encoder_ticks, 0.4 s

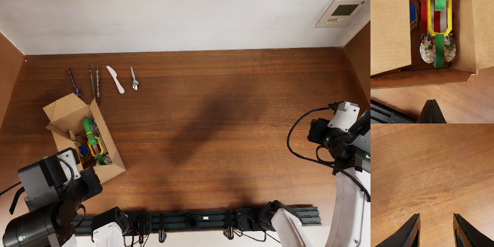R joints -35 62 50 -34 -12 -11, 281 -403 206, 66 -22 -71, -33 -95 -1, 30. L joints 21 39 57 -80 1 -4, 137 302 217, 41 15 -90, 42 -91 4, 0. Camera 67 31 793, 36 -2 -93, -3 -100 0
1650,2757,2618,1660,1916,1918,30,2285,2493,2697,1132,2054,2001,0

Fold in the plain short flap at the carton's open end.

1650,2757,2618,1660,1916,1918,30,2294,2593,2649,1268,2031,2008,0
